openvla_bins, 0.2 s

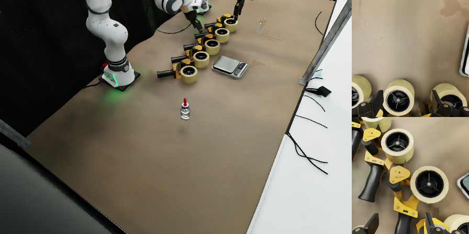R 150 -587 1320, 44 39 81, 41 71 -57, 76. L 400 -653 1285, 6 60 80, -45 73 -51, 78. Camera 867, -6 -60 -80

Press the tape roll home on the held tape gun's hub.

done
